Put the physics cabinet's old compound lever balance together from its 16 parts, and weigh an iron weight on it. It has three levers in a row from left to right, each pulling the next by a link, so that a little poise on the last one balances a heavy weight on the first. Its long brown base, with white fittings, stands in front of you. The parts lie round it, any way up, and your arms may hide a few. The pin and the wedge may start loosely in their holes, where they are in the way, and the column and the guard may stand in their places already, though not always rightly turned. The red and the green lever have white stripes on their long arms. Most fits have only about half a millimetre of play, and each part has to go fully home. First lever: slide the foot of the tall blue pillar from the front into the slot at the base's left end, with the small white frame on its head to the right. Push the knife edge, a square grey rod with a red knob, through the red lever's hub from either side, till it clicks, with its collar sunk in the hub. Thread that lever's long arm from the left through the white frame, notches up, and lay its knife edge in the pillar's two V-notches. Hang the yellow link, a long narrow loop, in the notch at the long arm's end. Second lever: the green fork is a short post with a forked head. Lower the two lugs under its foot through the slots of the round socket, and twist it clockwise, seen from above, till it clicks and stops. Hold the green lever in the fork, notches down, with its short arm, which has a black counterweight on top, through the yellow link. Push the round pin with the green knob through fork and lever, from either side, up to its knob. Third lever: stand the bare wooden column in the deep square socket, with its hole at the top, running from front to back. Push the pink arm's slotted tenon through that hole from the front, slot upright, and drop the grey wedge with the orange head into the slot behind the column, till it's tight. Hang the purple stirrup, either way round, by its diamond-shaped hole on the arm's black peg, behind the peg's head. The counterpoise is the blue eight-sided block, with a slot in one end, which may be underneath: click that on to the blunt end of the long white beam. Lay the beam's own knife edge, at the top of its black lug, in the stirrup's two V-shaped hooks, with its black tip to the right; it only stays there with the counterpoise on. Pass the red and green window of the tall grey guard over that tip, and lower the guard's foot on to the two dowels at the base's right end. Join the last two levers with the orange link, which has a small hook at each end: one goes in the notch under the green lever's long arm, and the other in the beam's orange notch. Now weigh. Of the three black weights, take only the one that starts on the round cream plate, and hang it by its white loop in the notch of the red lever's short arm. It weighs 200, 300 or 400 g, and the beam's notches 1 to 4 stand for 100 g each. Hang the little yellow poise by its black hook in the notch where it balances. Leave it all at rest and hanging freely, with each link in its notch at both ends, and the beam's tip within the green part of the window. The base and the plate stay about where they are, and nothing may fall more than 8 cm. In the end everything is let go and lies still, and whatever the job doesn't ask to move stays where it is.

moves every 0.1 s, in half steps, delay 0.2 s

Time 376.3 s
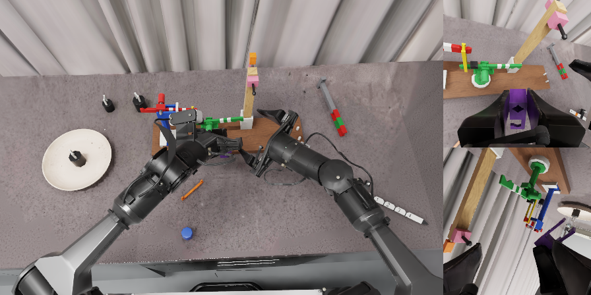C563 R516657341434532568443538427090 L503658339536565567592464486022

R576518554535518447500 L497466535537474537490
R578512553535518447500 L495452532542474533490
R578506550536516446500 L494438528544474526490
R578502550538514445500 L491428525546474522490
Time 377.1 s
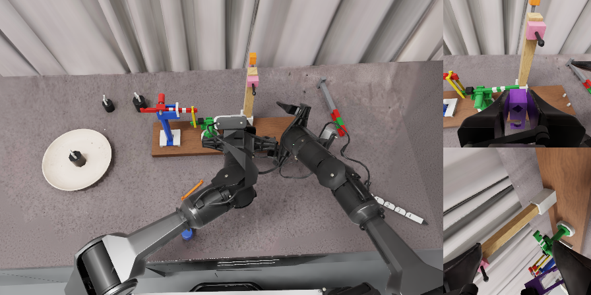C563 R533668354457539582465576446090 L515659347508548587600494494022

R560474534537506450500 L478418515536478507490
R556470532535508457500 L471424515531480506490
R552466530534508463500 L466428515525480506490
R548464528534508465500 L463430514522480505490
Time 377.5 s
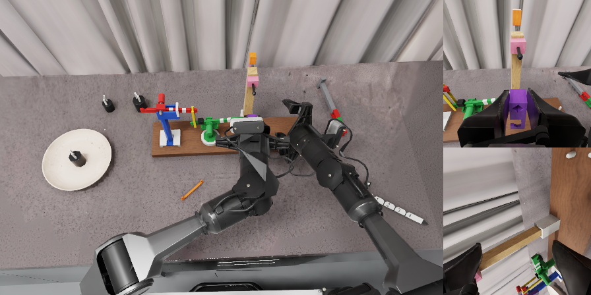C563 R540670358466539586484587454090 L522655348505536593600497495022

R543462525530508471500 L457430511521482504490
R539460523530506471500 L455432510519482505490
R539458523529506469500 L453432512519482505490
R539458523532506467500 L454432513521482507490
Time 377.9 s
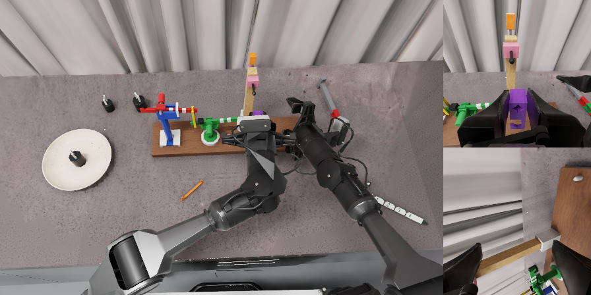C563 R544671361471537588493591459090 L525655350504534594600497496022

R540458522531506465500 L452434513519482508490
R539456520530506471500 L449434513518482506490
R534456517527506479500 L443432509518482506490
R527456514525506483500 L439432507518482506490
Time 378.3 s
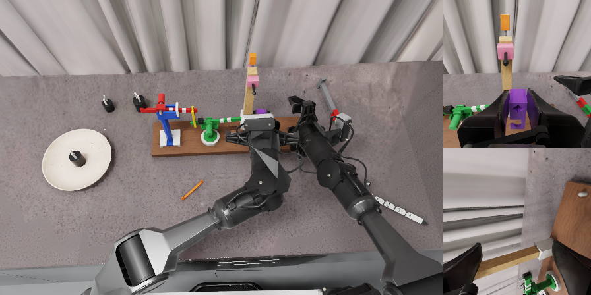C563 R547671362474536590504593464090 L527655351505533594600497496022

R523458513523504487500 L439432507517480505490
R523458513523504487500 L439432507517480505490
R522456511523506490500 L438432506517480505490
R517460509520504489500 L445442505517484505490
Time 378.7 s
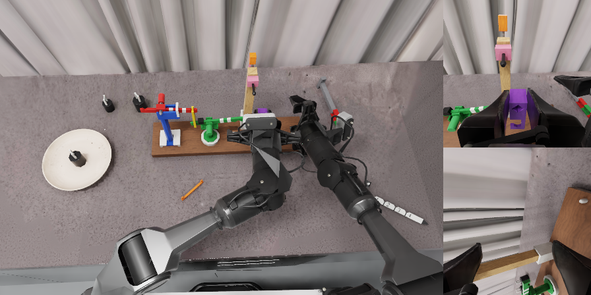C563 R548671363475535590507594466090 L527654351505533594600497496022

R513466507517504492500 L457452504514488504490
R509474505512502496500 L474468503510494503490
R506480501509502498500 L488490502
R503488500
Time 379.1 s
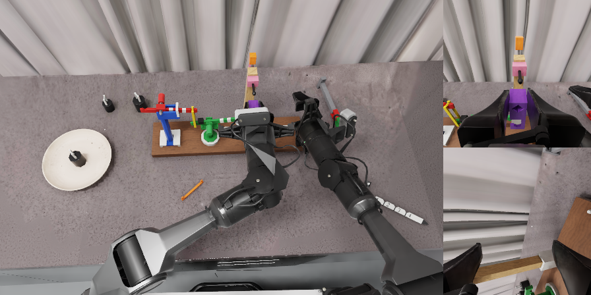C563 R550668365478530593511595472090 L521647352498527596600499503022

R500494500 L503508500
L503506500
L502504499
L502504499
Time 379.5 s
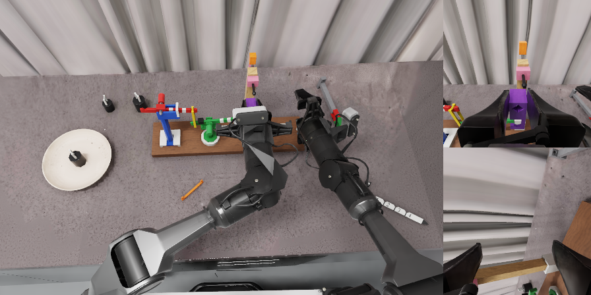C563 R551666365479527594512596475090 L520646352497525597600500503022

hold
hold
R509500505506500485500 L505498503
R519496511513498472500 L509498508
R524494514519498459500 L513498513
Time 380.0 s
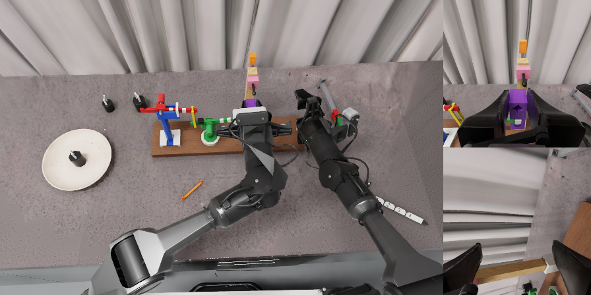C563 R551666365479527594512596475090 L520646352497526597600500503022

R526496517520498454500 L516500513
R523498520520498451500 L512504511
R522500518520498451500 L508504507
R518498516520496451500 L502504503
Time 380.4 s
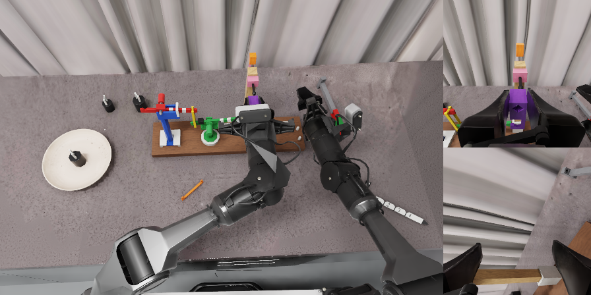C563 R555664367482521596531594485090 L522645354497524597600500503022

R514496514520494451500
R511496514520494451500
R507496512523492451500
R503496510523492451500
